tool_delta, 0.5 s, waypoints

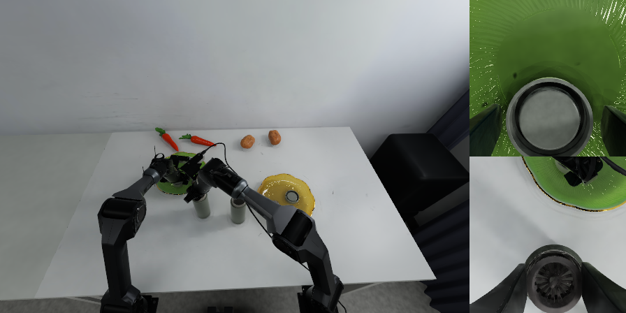R -134 675 396, -34 91 25, 61 1 79, 41. L -260 834 543, 3 95 31, 99 1 -12, 77. Camera 854, 0 77 64, 100 0 0

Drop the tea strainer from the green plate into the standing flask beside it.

R501500499500502500513 L500500500500500500459
